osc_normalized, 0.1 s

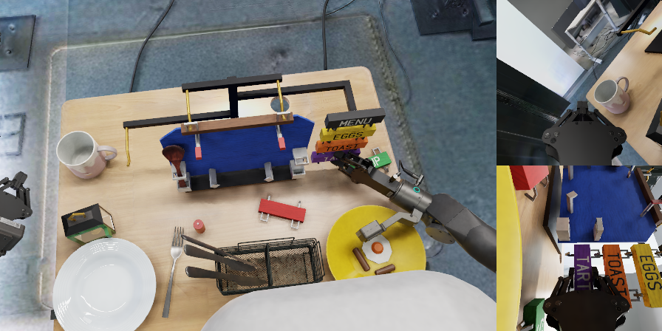R 407 -198 75, 65 76 0, -1 0 100, 30. L 402 422 203, 92 -34 -18, -36 -62 -70, 0. Camera 96 43 912, 36 -5 -93, -13 -99 0

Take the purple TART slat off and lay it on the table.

[-0.001, 0.000, 0.012, 0.000, 0.000, 0.000, 1.00, 0.000, 0.000, 0.000, 0.000, 0.000, 0.000, 1.00]
